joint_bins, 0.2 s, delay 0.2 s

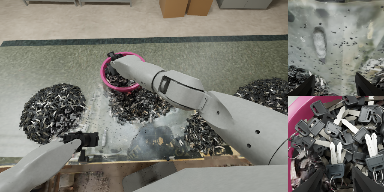R joints -52 0 58 25 -59 -38 -13, 805 -7 116, 46 9 -88, 19 -98 0, 41. L joints 41 61 -89 -104 -87 -32 31, 417 241 101, 21 -13 -97, 36 93 -5, 57. Torso joints -54. Base. Head -20 63. Camera 179 33 897, 43 -16 -89, -35 -94 0

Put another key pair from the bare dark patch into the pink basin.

138 113 119 177 118 112 105 144 128 128 128 128 128 128 128 163 128 128 128 128 128 128
